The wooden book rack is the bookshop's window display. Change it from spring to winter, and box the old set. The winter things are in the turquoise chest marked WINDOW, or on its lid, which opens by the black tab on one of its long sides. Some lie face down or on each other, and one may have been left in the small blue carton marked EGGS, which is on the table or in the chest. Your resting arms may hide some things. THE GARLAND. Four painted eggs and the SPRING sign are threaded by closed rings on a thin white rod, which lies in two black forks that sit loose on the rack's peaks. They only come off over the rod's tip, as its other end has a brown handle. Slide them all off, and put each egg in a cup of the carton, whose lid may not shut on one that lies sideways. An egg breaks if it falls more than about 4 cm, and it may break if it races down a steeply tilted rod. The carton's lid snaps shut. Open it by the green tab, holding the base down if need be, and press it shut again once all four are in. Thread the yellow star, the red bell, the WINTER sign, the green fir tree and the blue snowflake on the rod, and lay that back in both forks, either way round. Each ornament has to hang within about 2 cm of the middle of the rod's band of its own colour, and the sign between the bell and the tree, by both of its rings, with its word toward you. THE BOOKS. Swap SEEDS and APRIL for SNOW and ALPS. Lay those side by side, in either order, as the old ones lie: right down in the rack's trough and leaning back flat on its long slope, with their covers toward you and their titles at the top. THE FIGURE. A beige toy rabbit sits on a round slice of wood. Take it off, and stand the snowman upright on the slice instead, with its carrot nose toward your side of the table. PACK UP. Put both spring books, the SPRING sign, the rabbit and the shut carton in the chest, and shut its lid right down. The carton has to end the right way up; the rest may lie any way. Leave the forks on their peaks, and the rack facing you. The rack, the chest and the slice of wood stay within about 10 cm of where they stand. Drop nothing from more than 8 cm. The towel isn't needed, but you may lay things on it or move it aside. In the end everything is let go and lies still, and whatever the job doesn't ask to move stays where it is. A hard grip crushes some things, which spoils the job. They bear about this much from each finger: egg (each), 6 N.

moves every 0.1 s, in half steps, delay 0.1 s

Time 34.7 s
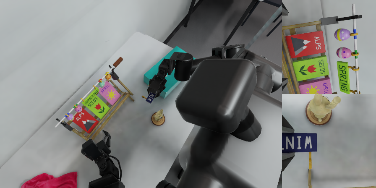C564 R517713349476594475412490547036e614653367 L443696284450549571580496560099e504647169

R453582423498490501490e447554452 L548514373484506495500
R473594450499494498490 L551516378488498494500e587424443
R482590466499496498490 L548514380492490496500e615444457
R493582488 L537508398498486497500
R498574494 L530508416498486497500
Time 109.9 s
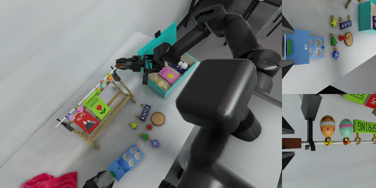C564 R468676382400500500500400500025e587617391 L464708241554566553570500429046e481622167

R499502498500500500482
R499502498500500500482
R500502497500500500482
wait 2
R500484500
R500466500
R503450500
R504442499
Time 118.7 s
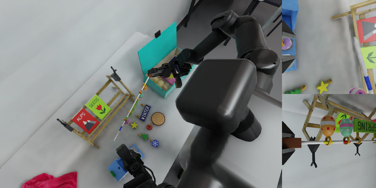C564 R513698381402500480500400500018e604621389 L483718269466582546579499561031e537656175

L471408541498566511500
L471408541497566512500
L472410546498566514500e313438506
L472412550499566513500e316412516
L472422560498566511500
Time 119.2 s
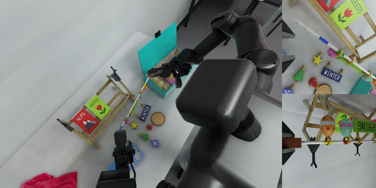C564 R513698381402500480500400500018e604621389 L481696280495582557600503505031e497649174

L476428572497566510500
L484460593501550504500
L495488611502536499500
L512508601501522494500
L513516582501512494500
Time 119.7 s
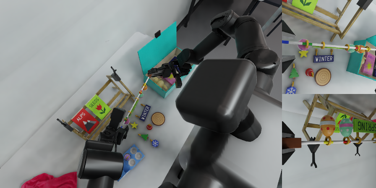C564 R513698381402500480500400500018e605621389 L479688300520583553592503461031e470641192

L514516552500506493500
L509510536499504496500
L503504518
L502502506
hold
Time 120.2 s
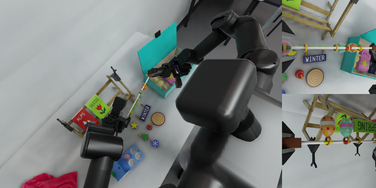C564 R513698381402500480500400500018e605621389 L481690310525582552590500457031e467645203

hold
L502526499
L503552498
L507558492
L505546494
L502526496500500500488
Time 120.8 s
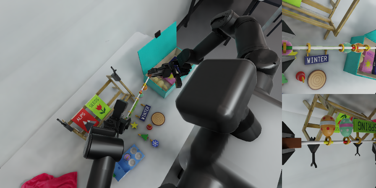C564 R513698381402500480500400500018e605621389 L482698310525582552590500457031e468646202

L503512498500500500488
L502506499499500498491
hold
hold
hold
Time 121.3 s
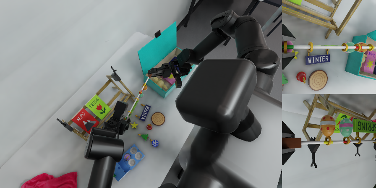C564 R513698381402500480500400500018e605621389 L482701310525582552590500457021e469647201

hold
R507500517 L497498490
R515500531 L492494479
R515500534 L480496460
R510500527 L474498447
R505500516 L471502440
R502500506 L472502439
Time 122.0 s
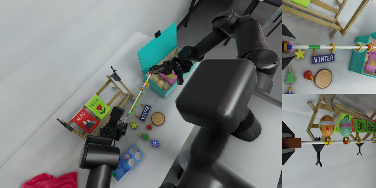C564 R516698386402500480500400500018e605620389 L478700302526582552590500456021e469642193

L474502437
L472502439
L473504440
L472504441
L480504455
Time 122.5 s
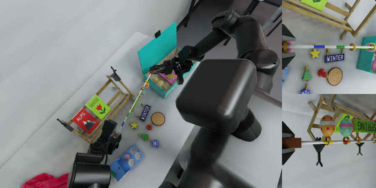C564 R516698386402500480500400500018e605620389 L471700288526581552590500456021e471631180

L486504468
L494498475500486500500
L492496476500470500500
L494496465498454501500
L492496456497442500500
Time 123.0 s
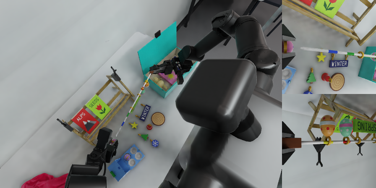C564 R516698386402500480500400500018e605620389 L467699281516581556596500472021e473622174

L503506450496440498500
L512512452497440500500
L535528449497440500500
L552544449498440497500
L579560452497440492500
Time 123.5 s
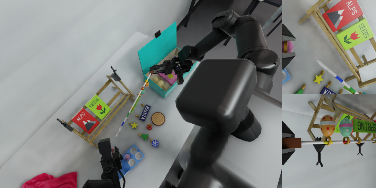C564 R516698386402500480500400500018e605620389 L467701270480581556595502530021e476611168

L592570452498438494500
L598576460501444492500
L593580464500450490500
L562580477500468493500e580592491
L540580490501484494500e570572498
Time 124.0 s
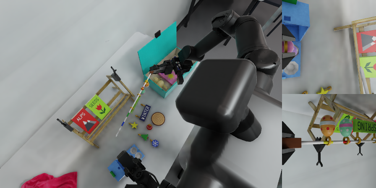C564 R516698386402500480500400500018e605620389 L484718261457581540569501572021e487630166

L516566491499492498500
L510550497
L503534500
L501526502
L497512502
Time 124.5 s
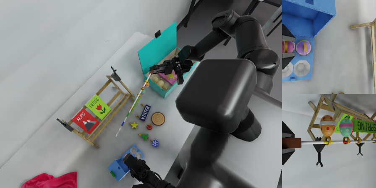C564 R516698386402500480500400500018e605620389 L488732259456582537565501576021e496641167

hold
L498498504
hold
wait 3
R488500477 L500498500502500499513
R477500455 L502498499502500499513
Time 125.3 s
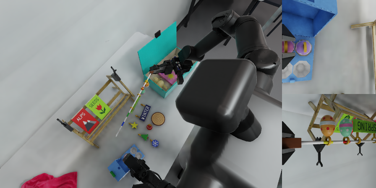C564 R516698386402501480500400499018e605620389 L488733259456582538565500576022e497641167

R467498432 L504474495499500498509
R466498423 L508452494
R466498423 L504422499500506500500
R469498431 L505402504498512501500
R476500448 L499386513498518501500
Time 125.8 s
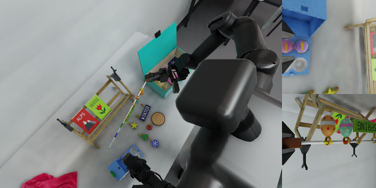C564 R508698371402501480500400499018e603622389 L489721259458582538567500574033e492634166

R486500463 L498378521500522500500
R494500482 L490386540498538501500
R498500491 L488398554497554502500
L477422567499562506500
L475448573500564507500
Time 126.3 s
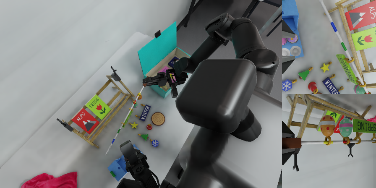C564 R505698365402500480500400500018e601623389 L490695267476585547588499547033e478617168

L472468580502564506500
L473478585502564503500
L473484595502562503500e468610601
L476486602501564502500e449572617
L483486615500554500500
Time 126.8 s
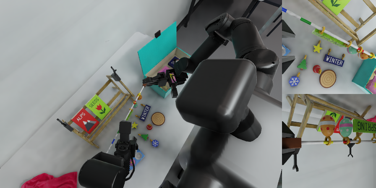C564 R505698364402500480500400500018e601623389 L487692286507586550599500488033e472635183

L482488620500548503500
L485488608501532502500
L486492582500518503500
L492496556501510502500
L496496538501506502500
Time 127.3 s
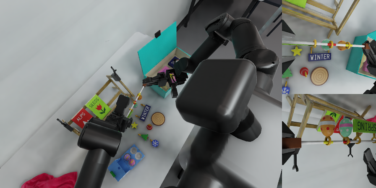C564 R505698364402500480500400500018e601623389 L483690310521586545591500458033e461638209

L497500517e489486518
L499500506e493488508
L496500498
hold
hold
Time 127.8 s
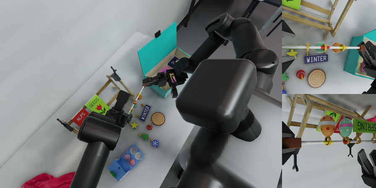C564 R505698364402500480500400500018e601623389 L483690313522586545590500457033e459637213

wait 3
L502526499
L502552499
L504572492
L504576492
L505560494
L505542494
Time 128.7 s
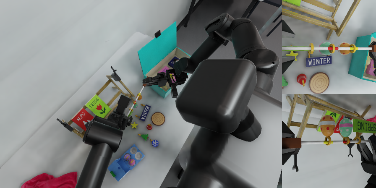C564 R505698364402500480500400500018e601623389 L483703313521586546590501457033e461639211

L504522499499500498474
L504510499499500498474
L503504500500500500483
hold
hold
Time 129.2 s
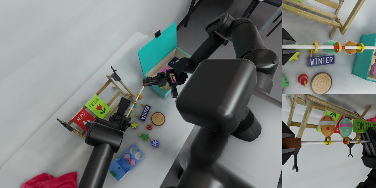C564 R505698364402500480500400500018e601623389 L483707313522587545590500457009e462640211

hold
R511500524 L494500489
R522500546 L491496477
R530498567 L476498458
R531498572 L472500446
R533500575 L468504439
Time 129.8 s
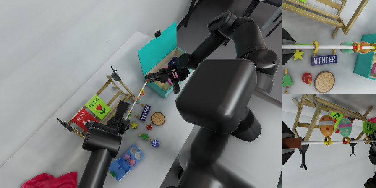C564 R510698373402500479500400501018e603622389 L481706308522586546590500456009e462638205

R533500572 L469504438
R533500572 L468504437
R532500573 L471504437
R532500573 L471504437
R532500571 L471504440
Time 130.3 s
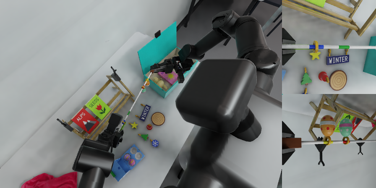C564 R518698390402500480500400501018e605621389 L473706293522586546590500456009e464630191

R525500554 L477504452
R517502537 L484504465
R509504518 L483518473
R505506506 L474534475
R503504500 L482572503e507544517
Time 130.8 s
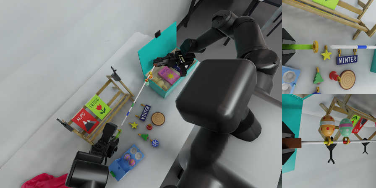C564 R522698400402500480500400500018e603621389 L468708284522586546590501456009e466626184

R503504500 L489598533e504576546
R502502503 L508598541
R502502503 L507588532
L504578519
L504572509
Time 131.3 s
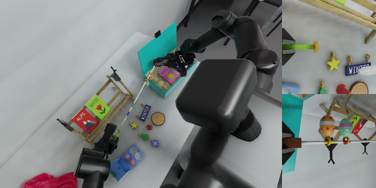C564 R522698400402500480500400500018e603621389 L465730290521587545590501457009e467638193

L503554500
L504538499
L501518502
L500506500
hold
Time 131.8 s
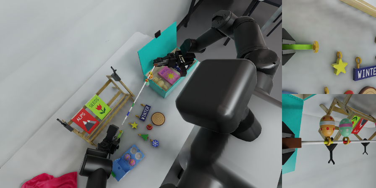C564 R522698400402500480500400500018e603621389 L466740290522587545590500457009e469644197

hold
R487500472 L500498500500500500513
R475500446 L499498498500500500513
R464496427 L498474497500500500510
R460494422 L495452494
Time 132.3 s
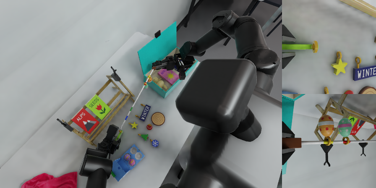C564 R519699393402501480499400499018e604621389 L466739290522587545590500457020e469643196

R460494418 L477426485498498501500
R462496418 L464412474496496501500
R461496417 L441404464493494500500
R462496414 L428404456490492500500
R464502414498496501490 L422400458490490503500
